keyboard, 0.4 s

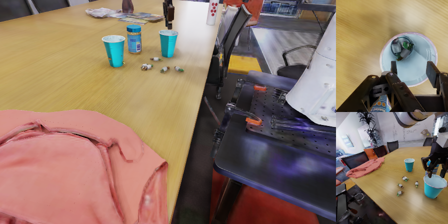R 16 229 997, 8 100 2, 20 0 -98, 48. Camera 378, 3 60 80, 100 -5 0

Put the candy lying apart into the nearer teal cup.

> a38 r13 s39 e1 l1 x1
